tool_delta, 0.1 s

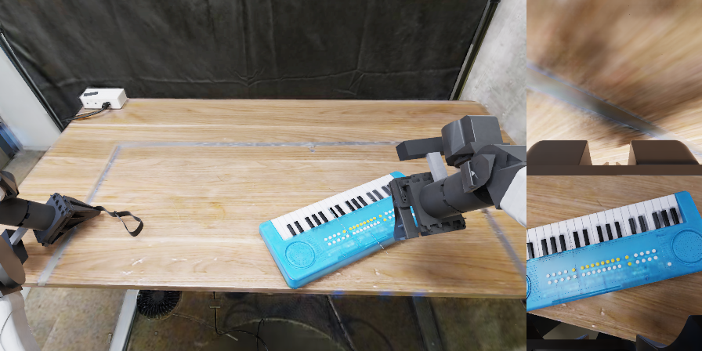R 272 480 308, -13 89 44, 98 4 20, 53. L -419 590 450, 41 84 36, -67 0 74, 6. Camera 621, -1 72 69, 100 1 0

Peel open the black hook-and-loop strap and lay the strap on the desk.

R495509504499493495501 L516503510500503497494
